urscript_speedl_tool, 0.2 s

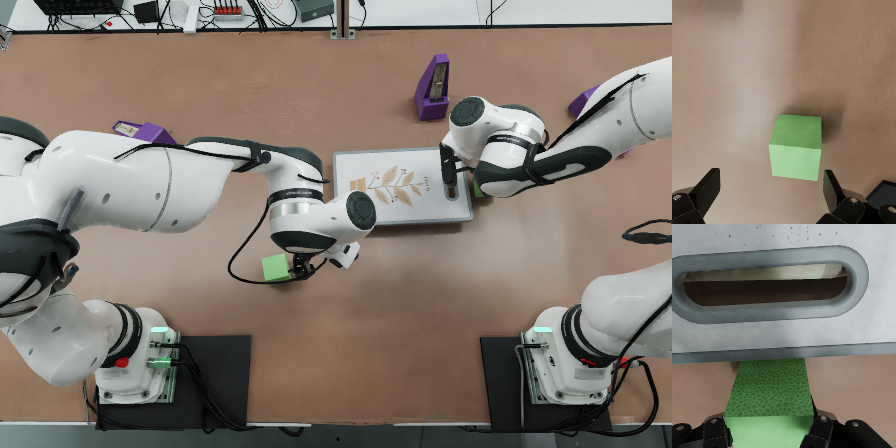R 402 990 487, 42 91 0, 0 0 100, 59. L -132 931 271, -47 88 4, 18 14 -97, 89. Camera 1041, -2 94 35, 100 2 0

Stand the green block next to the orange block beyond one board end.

speedl(in_tool([0.009, 0.000, 0.014, 0.00, 0.00, 0.00]), a=5) # right
rq_move(203) # right
speedl(in_tool([-0.029, 0.003, 0.006, -0.12, -0.04, 0.01]), a=5) # left
rq_move(0) # left
